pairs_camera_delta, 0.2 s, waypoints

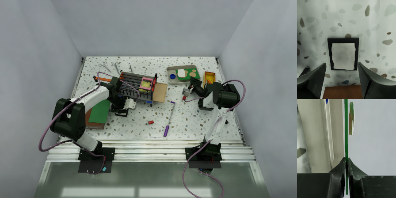R 311 -152 1002, -55 -69 46, -1 -55 -83, 4. L -177 65 894, 35 48 80, -17 88 -45, 57. Camera 860, 0 -49 -87

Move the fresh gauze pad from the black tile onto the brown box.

R: position x=+0 y=+0 z=+0 rotation rx=+0.2 ry=+0.1 rz=+0.2 grip=-4 | L: position x=-1 y=+1 z=-2 rotation rx=-0.1 ry=-0.6 rz=+0.0 grip=-1
